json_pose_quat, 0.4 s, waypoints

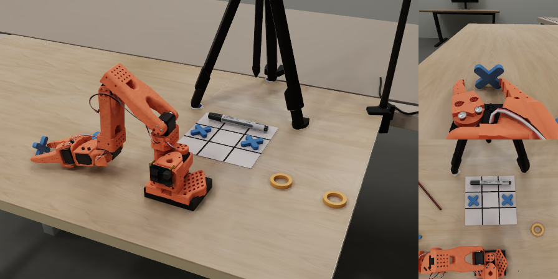R -24 299 18, -5 98 -18, 100 6 1, 47. Camera -677 -368 565, 78 36 -51, 42 -91 0
{"arm": {"position": [-0.024, 0.299, 0.018], "rotation": [0.463, -0.525, -0.561, -0.442], "gripper": 0.047}}

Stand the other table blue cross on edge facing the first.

{"arm": {"position": [-0.007, 0.275, 0.033], "rotation": [0.430, -0.564, -0.566, -0.420], "gripper": 0.048}}
